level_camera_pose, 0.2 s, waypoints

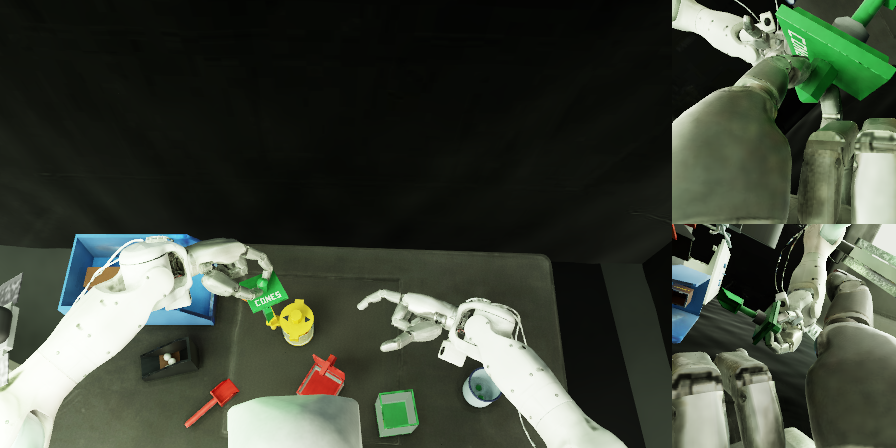R 91 1076 335, -88 16 -45, 37 -37 -85, 91, tips -67 -42 197, -69 -150 196, -28 -80 96, -7 -84 89, 10 -90 78. L -130 1006 401, 67 66 -32, 26 19 95, 18, tips -41 81 192, -41 107 192, -26 77 97, -6 78 93, 13 85 83. Camera 1311, 1 88 47, 100 -1 0
R523769334412516455537463415091t500500500i500500500m500500500r500500500l500500500 L468752350567566468526519595018t500500500i500500500m500500500r500500500l500500500

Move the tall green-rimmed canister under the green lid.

R531774323414536464528474407094 L453752349568569476525508596001
